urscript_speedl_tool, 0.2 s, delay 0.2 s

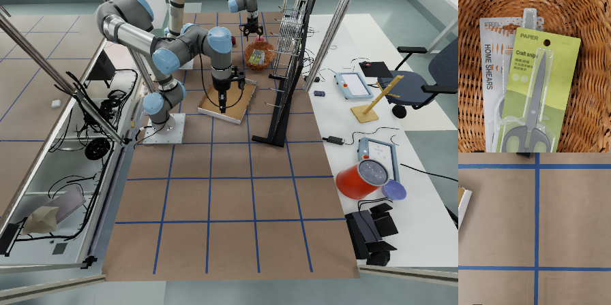R -35 640 608, 0 100 0, 2 0 -100, 88. L 184 834 1476, 14 99 1, -98 14 15, 87. Camera 997, -1 87 48, 100 1 0

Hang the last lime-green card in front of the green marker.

speedl(in_tool([0.000, 0.000, 0.000, 0.00, 0.00, 0.00]), a=5) # right
rq_move(0) # right
speedl(in_tool([0.012, -0.007, 0.075, -0.06, 0.02, 0.12]), a=5) # left
rq_move(0) # left
